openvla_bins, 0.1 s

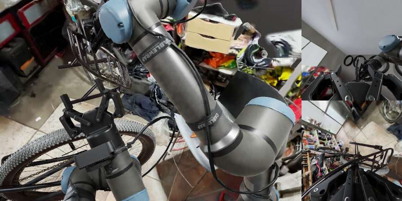R -176 -159 597, -57 57 59, 69 -6 72, 10. L -167 -33 462, -41 -91 -8, 91 -40 -13, 87. Camera 1184, 0 -60 -80

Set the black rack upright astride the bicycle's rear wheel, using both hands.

125 132 116 127 128 128 0 128 128 128 128 128 128 255
